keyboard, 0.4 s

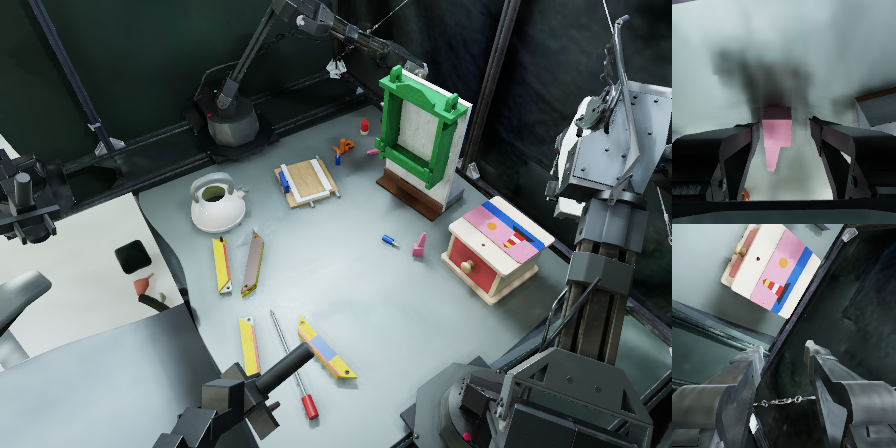R 305 436 444, 17 89 42, 32 -46 83, 29. L 139 779 942, -23 97 -12, 42 -1 -91, 40. Camera 794, -1 76 65, 100 1 0

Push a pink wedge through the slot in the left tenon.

L> d1 r5 s1
